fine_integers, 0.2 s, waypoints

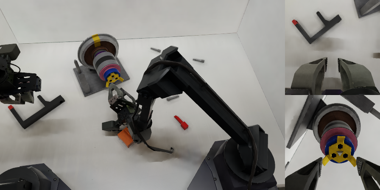R 337 30 103, 95 30 1, -16 49 86, 52. L 259 295 204, 16 1 -99, -1 -100 -1, 21. Camera -119 -3 715, 56 -8 -83, -15 -99 -1
33731,2982,10289,5898,15491,10400,5228,25850,29490,20432,-31223,198,-2484,2099

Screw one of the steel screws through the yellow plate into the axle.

33215,2960,10596,5886,15544,10529,5239,25866,29492,20448,-31221,184,-2510,2154
